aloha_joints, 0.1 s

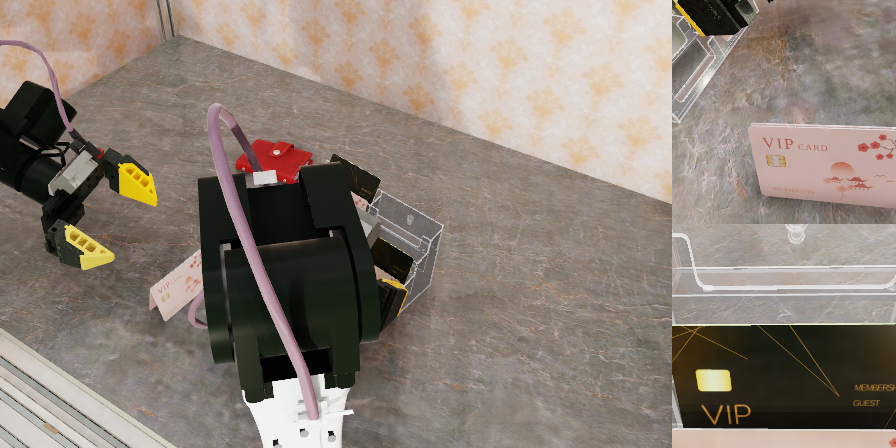R joints 43 107 40 30 46 30, 373 -114 52, 90 -14 -42, -16 -99 -2, 92. L joints 6 85 29 -5 69 70, 251 159 86, 20 -92 -33, -98 -16 -15, 92. Camera -122 -392 652, 62 40 -68, 54 -84 0
[0.108, 1.487, 0.498, -0.094, 1.210, 1.226, 0.99, 0.756, 1.868, 0.705, 0.521, 0.798, 0.515, 0.99]

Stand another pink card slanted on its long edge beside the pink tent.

[0.108, 1.487, 0.498, -0.094, 1.210, 1.226, 1.00, 0.747, 1.890, 0.709, 0.512, 0.797, 0.519, 1.00]
